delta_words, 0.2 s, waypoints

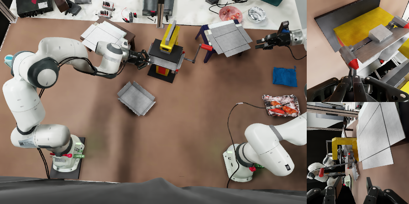R 665 1027 765, -94 33 -1, 33 94 1, 52. L 5 1104 675, 86 50 4, 29 -56 78, 3. Camera 1286, 2 94 35, 100 -2 0

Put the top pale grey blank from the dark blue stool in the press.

R right 4 down 11 near 3 tipnear 1 ccw 1 tipleft 3 open 1 L up 37 near 1 tipnear 1 tipright 1 close 3
